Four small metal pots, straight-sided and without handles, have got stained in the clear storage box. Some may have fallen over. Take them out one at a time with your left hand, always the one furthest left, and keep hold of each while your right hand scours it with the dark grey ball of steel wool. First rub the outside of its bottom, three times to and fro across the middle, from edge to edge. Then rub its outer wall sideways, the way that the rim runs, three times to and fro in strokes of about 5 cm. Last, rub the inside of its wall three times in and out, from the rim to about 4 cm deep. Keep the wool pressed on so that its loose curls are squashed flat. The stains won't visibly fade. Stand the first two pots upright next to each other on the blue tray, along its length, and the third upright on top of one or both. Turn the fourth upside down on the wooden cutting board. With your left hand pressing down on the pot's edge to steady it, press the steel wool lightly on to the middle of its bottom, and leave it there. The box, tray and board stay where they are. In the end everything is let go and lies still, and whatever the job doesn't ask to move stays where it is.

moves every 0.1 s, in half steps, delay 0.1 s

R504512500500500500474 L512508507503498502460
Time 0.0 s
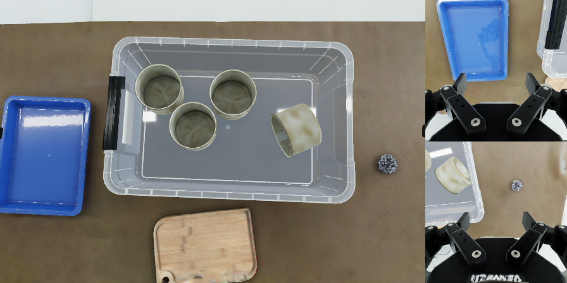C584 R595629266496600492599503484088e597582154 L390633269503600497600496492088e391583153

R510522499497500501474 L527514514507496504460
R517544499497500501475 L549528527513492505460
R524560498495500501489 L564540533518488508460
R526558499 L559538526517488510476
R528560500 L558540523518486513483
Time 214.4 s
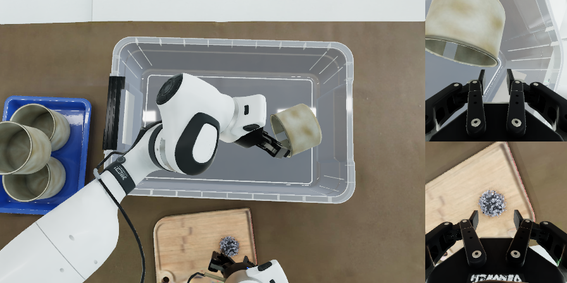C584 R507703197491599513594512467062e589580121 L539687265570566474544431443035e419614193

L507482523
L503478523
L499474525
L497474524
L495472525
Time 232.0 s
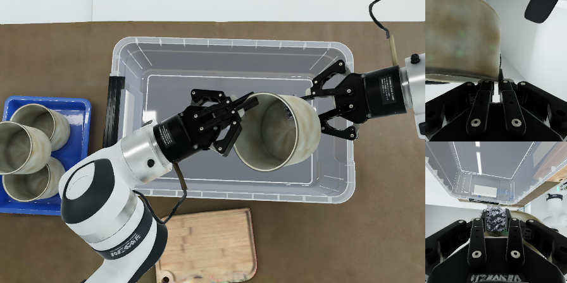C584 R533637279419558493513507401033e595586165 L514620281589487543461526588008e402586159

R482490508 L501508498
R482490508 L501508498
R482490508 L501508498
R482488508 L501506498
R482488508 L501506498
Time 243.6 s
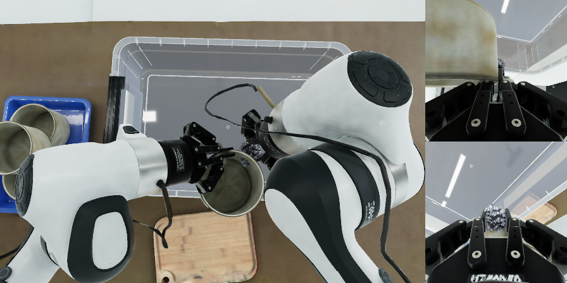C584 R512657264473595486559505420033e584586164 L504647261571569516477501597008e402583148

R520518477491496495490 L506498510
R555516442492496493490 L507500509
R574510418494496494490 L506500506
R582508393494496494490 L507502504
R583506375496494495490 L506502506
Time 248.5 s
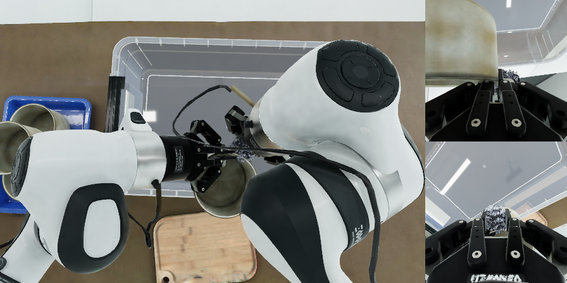C584 R511646264483598494577510437033e582587163 L505645259573568508503486599008e402583150

R530464413515466479490 L492506467506538501492
R525472406516468477490 L493504465506538501492
R523478402517468475490 L492502463507538500492
R532494426512476477490 L492502470504530500492
R527502430512476477490 L491502469503530499492
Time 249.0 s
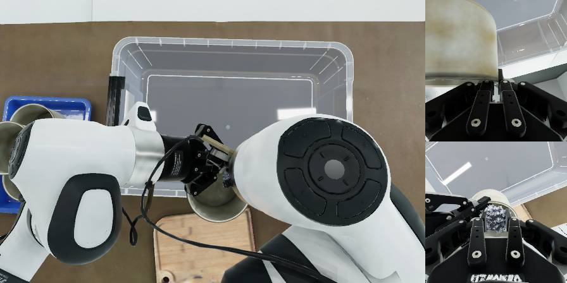C584 R506635248491600503589509455033e583583153 L505646255573568497525477594008e402584152

R519510432512474477490 L491502464504532498492
R507512425513470475490 L490500462505534499492
R513514438510476478490 L490500466504528498492
R508520440512476477490 L491498464504528498492
R502526445513476475490 L490498462505532496492
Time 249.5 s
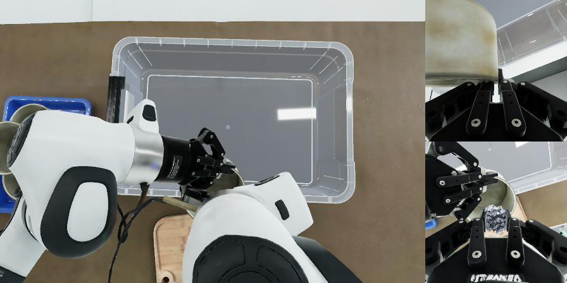C584 R499633236498600508595505468033e583582146 L504646252573568491539470587008e401584153

R491532444514472473490 L488498458506534494492
R500530456512478477490 L489498463503528495492
R500536468510480478490 L488496465501526494492
R506540482509484480490 L491496464500526493492
R505544491509486480490 L491494464500524493492
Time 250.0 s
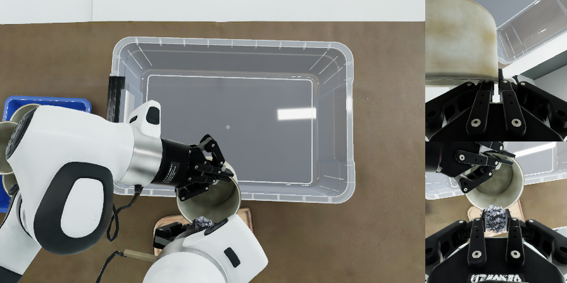C584 R491636226505599514598498482033e581582144 L503646249572567484551464578008e401584153

R502544497508486482490 L492494467500522493492
R502542504507488483490 L494492471497518494492
R506542510508492486490 L494492471497518494492
R511540516507496488490 L494492471497516494492
R516538516506496490490 L494492471495516492492
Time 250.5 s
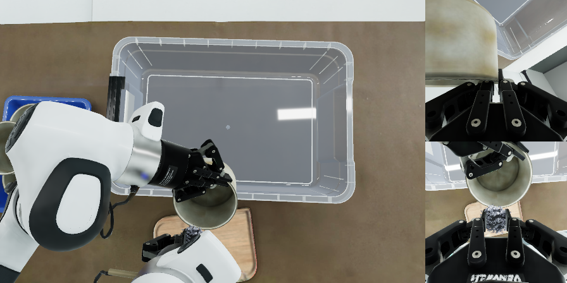C584 R487640223508598517599494488033e580582145 L502646247572566480557460572008e401584154

R518538517506496490490 L494494471495514492492
R519538516506496490490 L493492473495514492492
R519538516506496490490 L493492473495514492492
R521532515506498490490 L495492474494510494492
R523528516506498490490 L495492476493508496492
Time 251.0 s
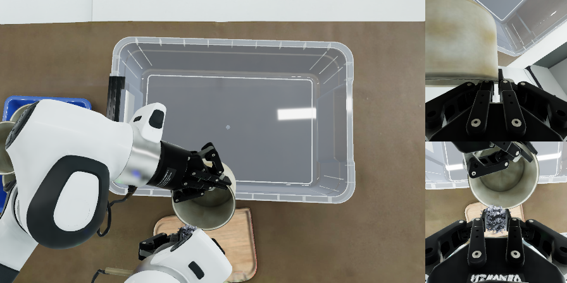C584 R485643223509598517599493490032e579582145 L502646245572566477560458568008e401584154

R525524517506500490490 L495492476493508496492
R525522517505500491490 L495492476493506496492
R525520517505500491490 L494494478493506496492
R526520515505498491490 L494494483495504497492
R522518513502498492490 L495496488
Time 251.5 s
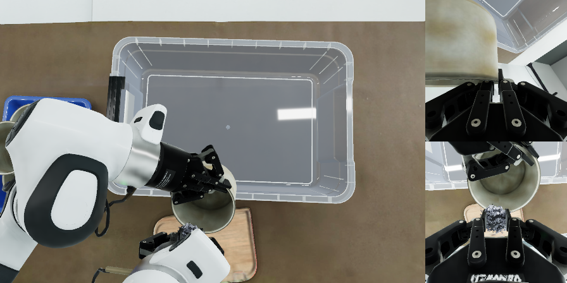C584 R486644224511598518599491490032e579582146 L502645243572564474561458568008e401584154

R517514510 L497498494
R512506507 L499498495
R508500507 L498498496
R504496505
R503496502
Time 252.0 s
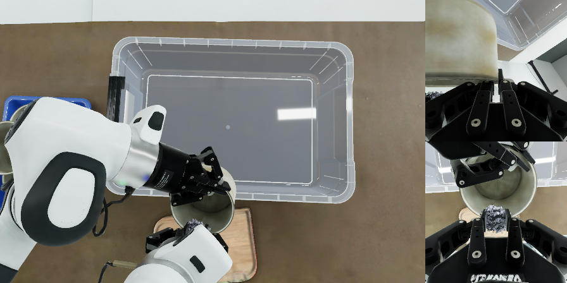C584 R488647225513597519599489490032e579582146 L502645243573563473561459568008e400584154

hold
hold
hold
hold
hold
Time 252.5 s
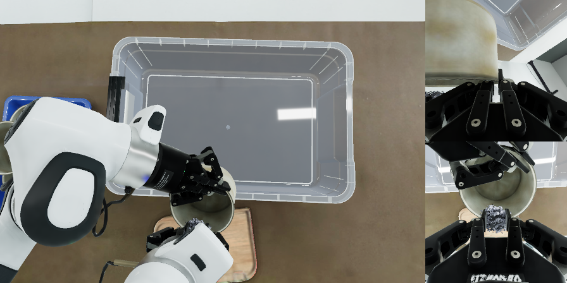C584 R488647225513597519599489491032e579582146 L502645243573563473561458567008e400584154

hold
L499504497
L499504497
L499504497
L499504497
L499504497
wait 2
